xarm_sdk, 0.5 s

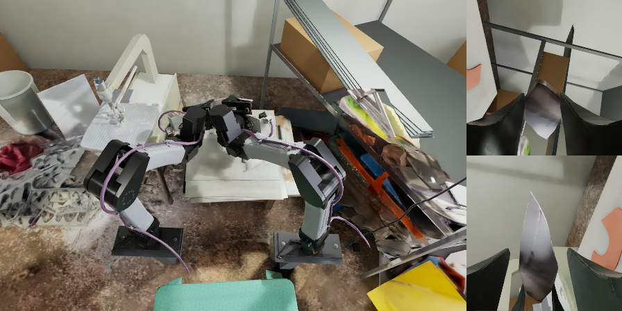R 436 0 201, 93 -29 -21, -27 -19 -94, 70. L 441 86 183, 96 -3 -26, 26 18 95, 41. Camera -173 2 879, 51 0 -86, 3 -100 2
right.set_servo_cartesian([435.8, 0.5, 201.4, -102.5, -15.1, -103.9])
right.set_gripper_position(682)
left.set_servo_cartesian([441.1, 85.6, 183.1, 105.6, 10.6, 91.2])
left.set_gripper_position(405)

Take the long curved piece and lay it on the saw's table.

right.set_servo_cartesian([394.8, -11.5, 215.8, -102.5, -14.7, -104.1])
right.set_gripper_position(692)
left.set_servo_cartesian([437.8, 90.0, 184.1, 106.3, 10.6, 90.9])
left.set_gripper_position(0)
